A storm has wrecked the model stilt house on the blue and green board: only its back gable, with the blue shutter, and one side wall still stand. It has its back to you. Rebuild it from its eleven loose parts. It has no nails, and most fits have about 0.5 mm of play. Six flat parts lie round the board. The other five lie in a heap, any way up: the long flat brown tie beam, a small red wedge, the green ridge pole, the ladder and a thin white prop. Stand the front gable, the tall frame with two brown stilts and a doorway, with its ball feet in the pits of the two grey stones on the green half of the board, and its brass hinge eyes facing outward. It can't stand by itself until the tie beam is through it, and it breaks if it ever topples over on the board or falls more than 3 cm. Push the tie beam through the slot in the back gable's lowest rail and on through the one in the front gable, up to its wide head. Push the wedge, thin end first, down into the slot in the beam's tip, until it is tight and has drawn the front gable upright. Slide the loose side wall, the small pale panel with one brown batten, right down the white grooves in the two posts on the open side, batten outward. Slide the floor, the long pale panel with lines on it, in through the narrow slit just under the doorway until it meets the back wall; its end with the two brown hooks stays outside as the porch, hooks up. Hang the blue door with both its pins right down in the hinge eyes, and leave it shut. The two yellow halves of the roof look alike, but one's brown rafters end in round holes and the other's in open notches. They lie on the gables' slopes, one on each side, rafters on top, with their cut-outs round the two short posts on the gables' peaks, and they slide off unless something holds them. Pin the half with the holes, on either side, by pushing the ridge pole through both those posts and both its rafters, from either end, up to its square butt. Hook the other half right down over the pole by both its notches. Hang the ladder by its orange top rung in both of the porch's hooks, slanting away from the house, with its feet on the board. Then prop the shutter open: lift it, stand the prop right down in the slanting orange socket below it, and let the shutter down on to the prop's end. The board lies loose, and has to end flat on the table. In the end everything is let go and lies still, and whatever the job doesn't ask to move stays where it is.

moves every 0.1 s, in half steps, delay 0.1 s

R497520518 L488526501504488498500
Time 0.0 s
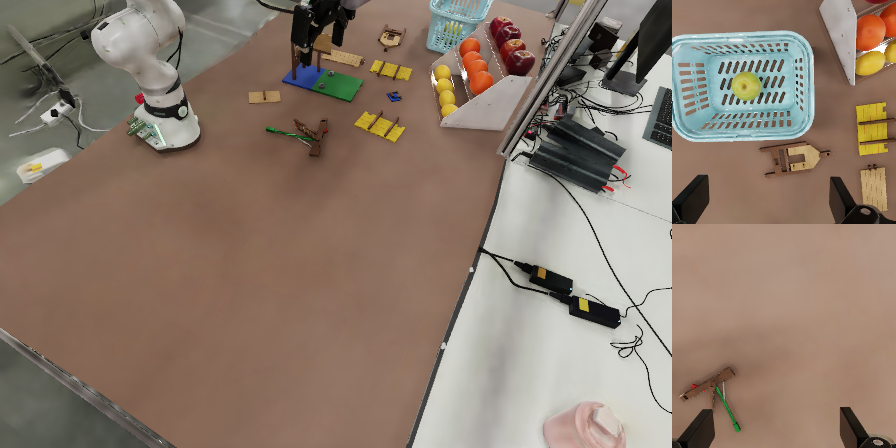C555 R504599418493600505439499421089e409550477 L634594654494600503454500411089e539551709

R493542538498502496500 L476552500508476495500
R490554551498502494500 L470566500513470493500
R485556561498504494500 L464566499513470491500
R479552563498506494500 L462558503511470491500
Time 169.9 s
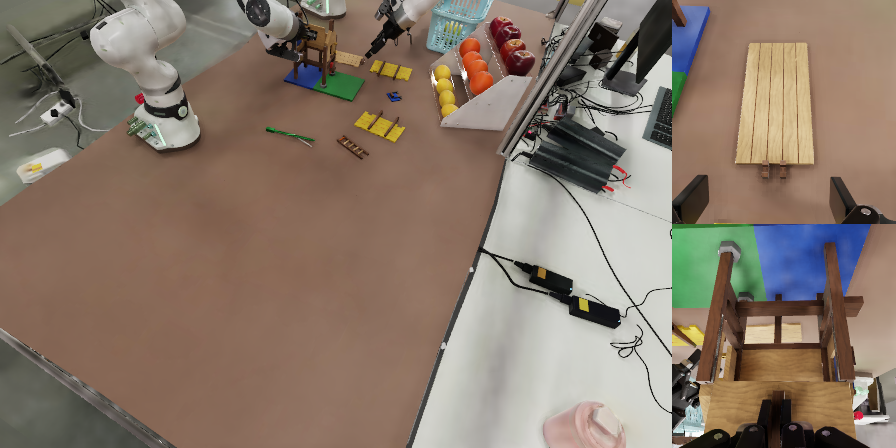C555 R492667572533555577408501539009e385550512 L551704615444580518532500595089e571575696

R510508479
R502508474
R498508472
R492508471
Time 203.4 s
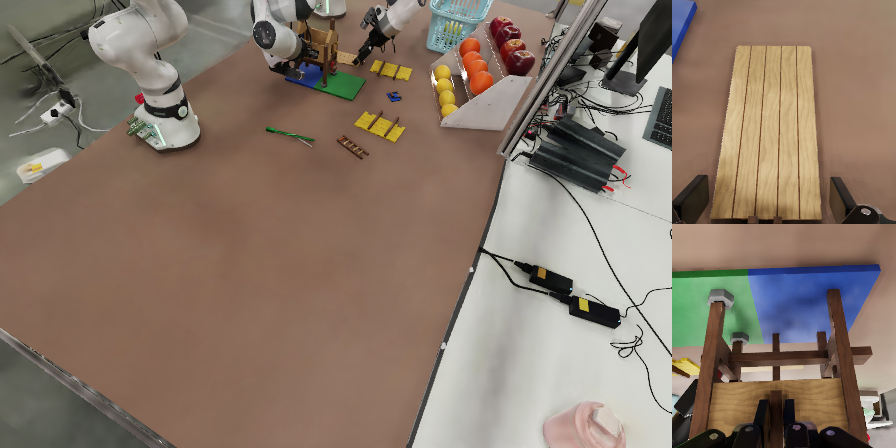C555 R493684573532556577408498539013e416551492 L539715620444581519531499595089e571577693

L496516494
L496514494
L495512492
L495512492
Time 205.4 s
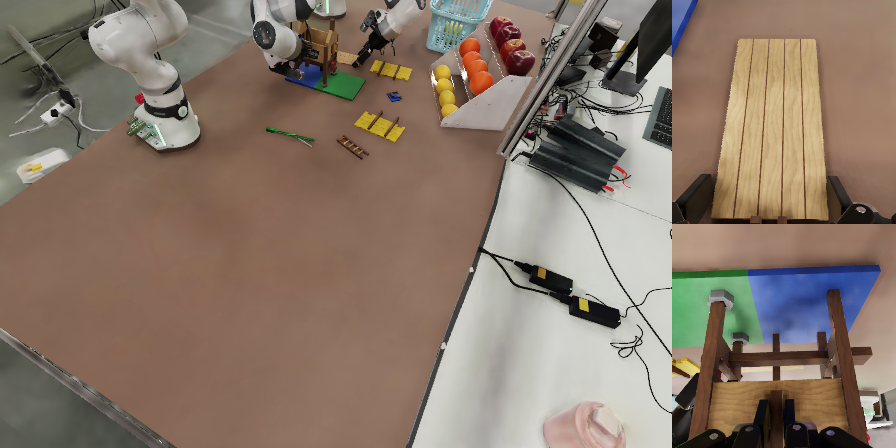C555 R493684573532556577408498539013e416551492 L539717618444581518531500595082e573579692

L499500508500500500488
L499500508500500500488
L500500506500500500488
L500500506
L500500506
L500500506
L500500504
hold
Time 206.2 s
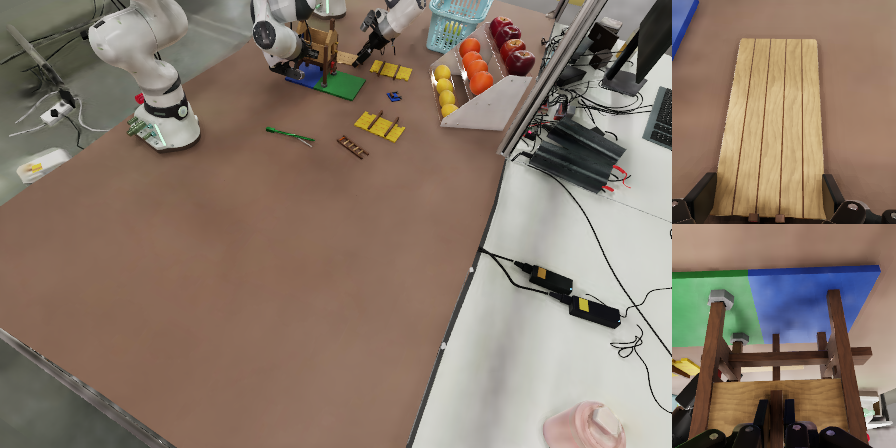C555 R493684573532556577408498539013e416551492 L539717619443580518531500595079e573579693

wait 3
L512476501
L526450498
L559422486500494500490
L586402478500490500490
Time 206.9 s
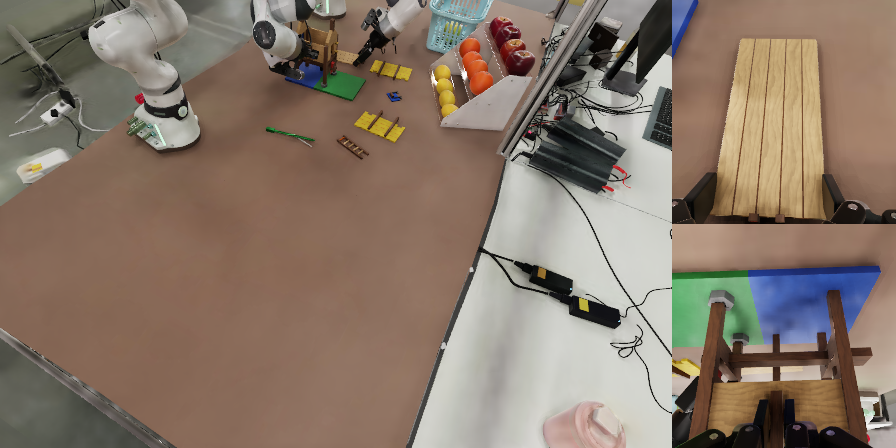C555 R493684572532556576408498539014e416551492 L541715619444581517530500595079e572578694

L605394460500488502490
L614394444500486504490
L599406435500488506490
L582420428499490508490
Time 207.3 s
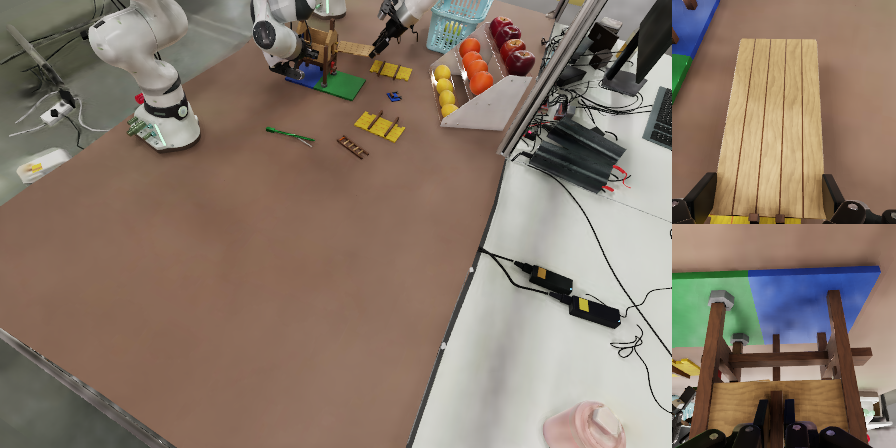C555 R493684572532556577408498539014e416551492 L559702615446583513523499597079e570573698

L567432429499490508490
L540454443499492508490
L537462435501490510490
L536466426503488510490
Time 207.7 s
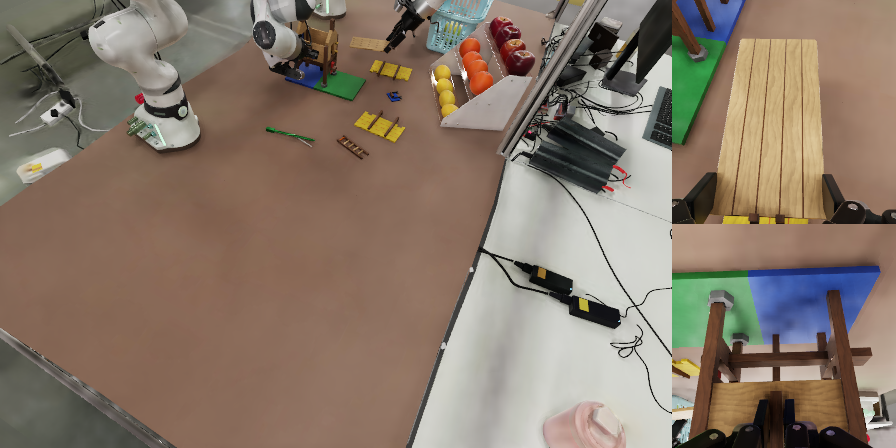C555 R493684572532556577408498539014e416551492 L568693608446584511520500598079e571574697

L544462415503486512490
L533470428501490512490
L529474428501490512490
L523478428503488512490
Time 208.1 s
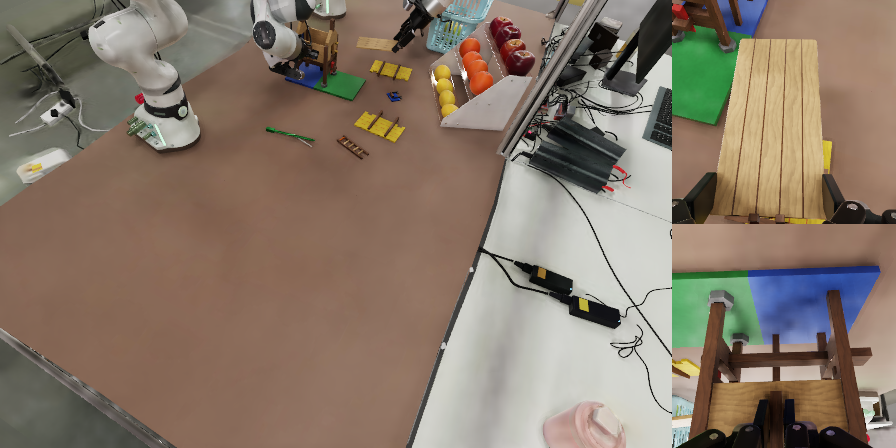C555 R493684572532556577408498539014e416551492 L574689600446584508516501599079e572577695

L526478422503488512490
L526476418503488510490
L521478413503488510490
L513482411503488510490
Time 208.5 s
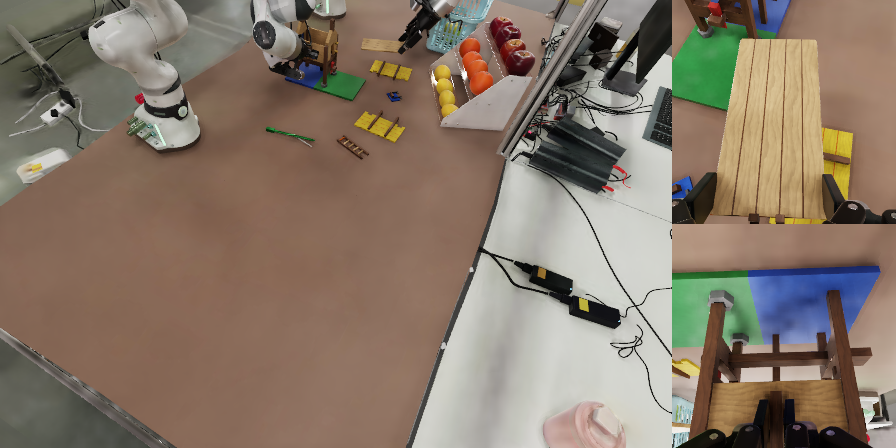C555 R493684572532556577408498539014e416551492 L577685592445584506513501599079e573581690

L507486410503488512490
L505490410503488512490
L489498409505486512490
L473506406505486510490
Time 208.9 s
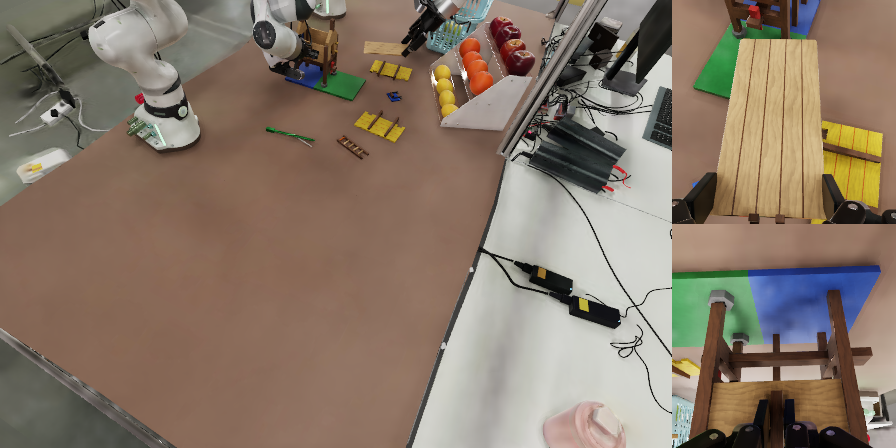C555 R493684572532556577408498539014e416551492 L578682579445583503508502600079e573587683

L457512407505484510490
L440522423505488510490
L428530441503488510490
L425536452501490510490
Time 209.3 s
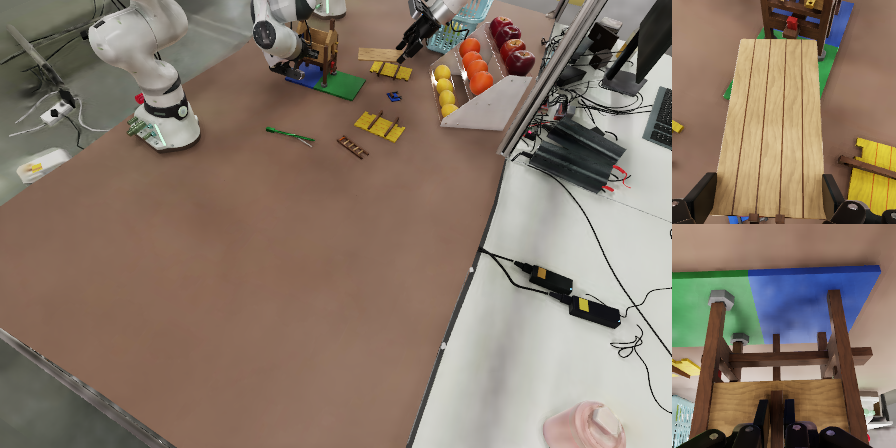C555 R493684573532556577408498539014e416551492 L569683568444583502505500600079e571592676

L430538471501490508490
L439538487501490508490
L446532496501492508490
L462522501502492506490
